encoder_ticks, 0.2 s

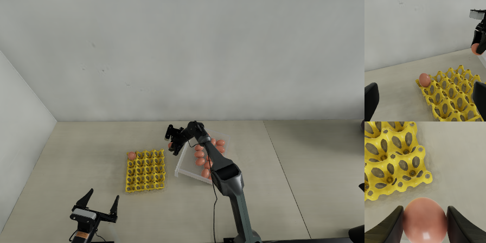R joints 22 134 -121 30 65 -65, 469 -12 117, 11 50 -86, 97 -23 -1, 43. L joints -9 1 0 -21 10 28, 182 254 215, 97 -21 -12, -22 -97 -13, 99. Camera -49 -26 968, 63 -4 -78, -3 -100 3
2295,3577,677,2384,2782,1312,43,1944,2061,2052,1808,2165,2367,99

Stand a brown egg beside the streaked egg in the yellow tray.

2322,3610,639,2496,2773,1292,38,1944,2061,2052,1808,2165,2367,99
